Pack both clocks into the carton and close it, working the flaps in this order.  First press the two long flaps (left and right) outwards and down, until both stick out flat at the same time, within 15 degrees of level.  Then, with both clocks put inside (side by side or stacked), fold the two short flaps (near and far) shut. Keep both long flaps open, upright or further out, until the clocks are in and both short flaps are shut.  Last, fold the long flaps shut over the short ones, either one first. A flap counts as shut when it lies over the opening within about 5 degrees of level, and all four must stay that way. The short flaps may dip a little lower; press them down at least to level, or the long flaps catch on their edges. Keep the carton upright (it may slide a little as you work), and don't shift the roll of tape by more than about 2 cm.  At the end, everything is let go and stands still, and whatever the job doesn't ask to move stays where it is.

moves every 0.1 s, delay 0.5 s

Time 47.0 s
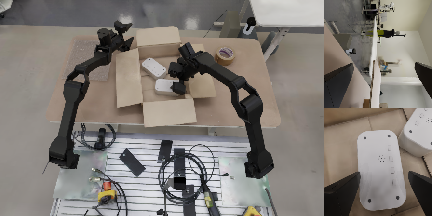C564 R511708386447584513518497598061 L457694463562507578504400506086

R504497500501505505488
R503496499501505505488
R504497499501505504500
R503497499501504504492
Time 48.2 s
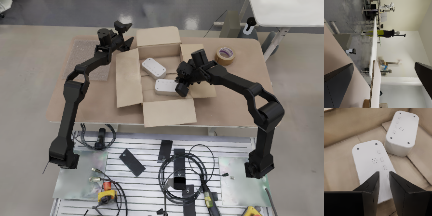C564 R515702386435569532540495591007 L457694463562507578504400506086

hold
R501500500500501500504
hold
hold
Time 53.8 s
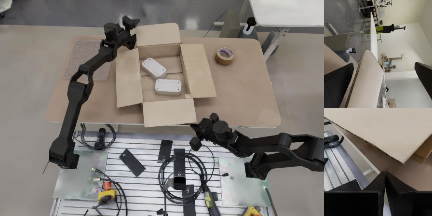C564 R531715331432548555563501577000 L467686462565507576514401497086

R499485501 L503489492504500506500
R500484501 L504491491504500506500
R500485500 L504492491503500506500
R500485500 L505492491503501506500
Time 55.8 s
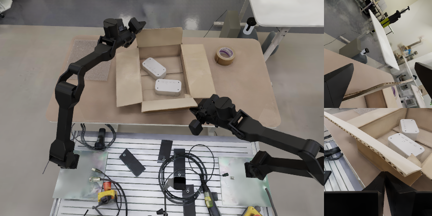C564 R529691341432552552561501579000 L473674445565518574549416477085

R498496513499498497500 L504505488501504508492
R497496514499498497500 L504504488500504507500
R497497514499498497500 L504505488500503507494
R497497514498498497500 L504505489501503508500
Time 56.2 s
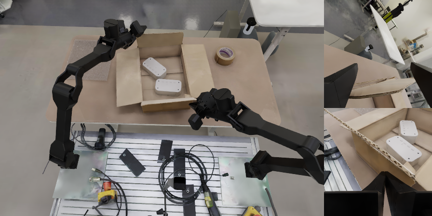C564 R528687345433555550560500580000 L474674440565523572556421475075

R498497514498498497500 L503506490501503508490
R498498514499498497500 L502507490500504508492
R497500514499497498500 L501508491500504508490
R497501514499498498500 L502509490501504509495
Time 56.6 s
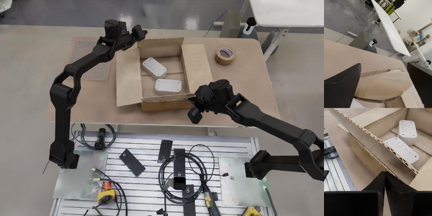C564 R527686350434558547558500582000 L475676436566530569563428471066

R498503513499498497500 L501509491501503509489
R497503513499498497500 L501510492501503509500
R498504514499498497500 L501511493501503509494
R497505514499498498500 L501511492501503509496
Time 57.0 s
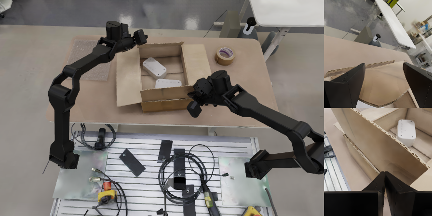C564 R527685356434562544556500583000 L475679432566536566569435467053

R497506513499498498500 L501511493501503509488
R497505513499498497500 L501510493500504509495
R497505513498498497500 L501511493500504509489
R497506513498498498500 L500511494501503509491
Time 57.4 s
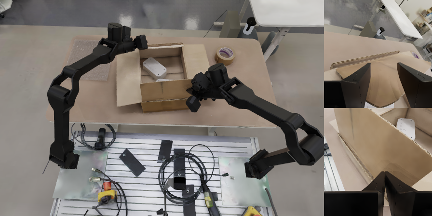C564 R526685361435564541553500585000 L476682428564543563574444463039

R498508512499498498500 L500511495501504509500
R498509511499498497500 L500512496501504509500
R498509510499499497500 L500512497501505508494
R498510508499499498500 L500512497501505508494
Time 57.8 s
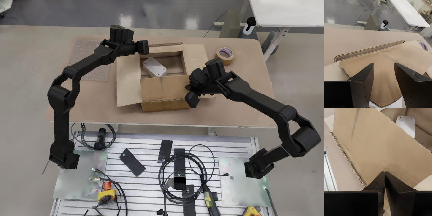C564 R525687366436567538551500586000 L476686425562550560578454458024

R498513507499499498500 L500512498501505508492
R499514507499499497500 L500512498501504508500
R499509504 L500507499500503505500
R499508504499499499500 L500507499500503505496
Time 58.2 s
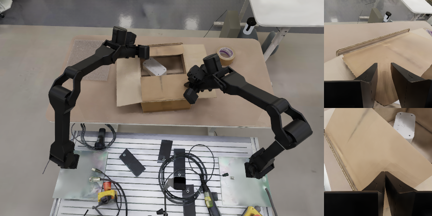C564 R524690371438570535549500587000 L475691423559556558581464453017

R499511504499499498500 L499508499501503506495
R499511505 L500510498501503507500
R499510504500499498500 L500509499500503506500
R499509504 L500507499500503505500
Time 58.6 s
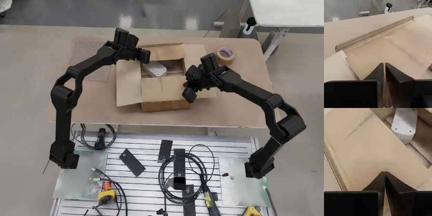C564 R524695373439572533548500588000 L475696423556562555581474447005

R499507503499499499500 L500506499501503504500
R500505501 L500504499
R500502501 L501502499
R500496501502505502500 L501496500502497499500
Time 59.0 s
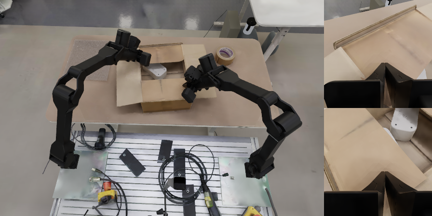C564 R523698375440574531547500588000 L475699422554565553580480443000

R500491501504510505500 L501491500505495499500
R500490499505512507500 L500488500507494499500
R501488501505512507500 L500487500508494498500
R500488501505512507500 L499488500507494498500
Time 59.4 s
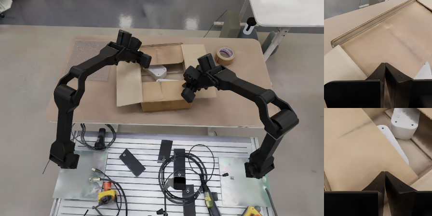C564 R523700376441575530546501589000 L475701422553567552579484441000

R500488501505512507500 L499487500507494498500
R501494500503508504500 L500492499504496499500
R500499499501503501500 L500498500
hold
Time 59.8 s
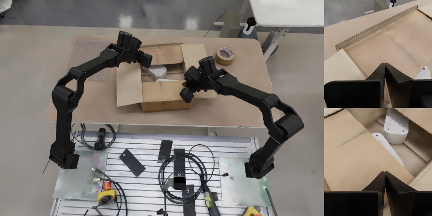C564 R523697376441569542557499582000 L475697422550563560582487445000

L501499499
L500499500
hold
hold
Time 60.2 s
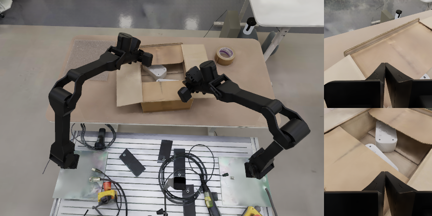C564 R523693377443562554567498574000 L475694422546557568586490450000

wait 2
L501500497
L501498491
L502495482
L504493473
L503492464
L502493457
L498494451
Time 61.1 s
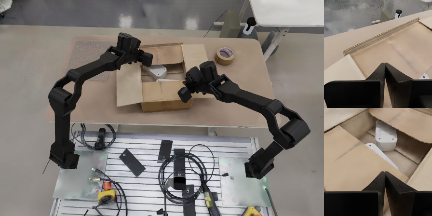C564 R523694377443562554567498574000 L475693421547557568586490450000

L495496446500499501500
L491498443
L488502440
L484507440
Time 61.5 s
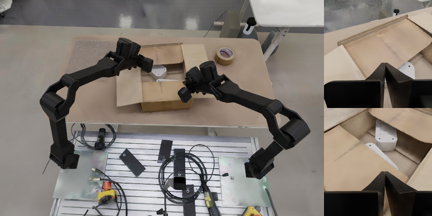C564 R523694377443562554567498574000 L475690410547557568586490449000

L480511441
L477514445
L476517449
L475520454501500500500
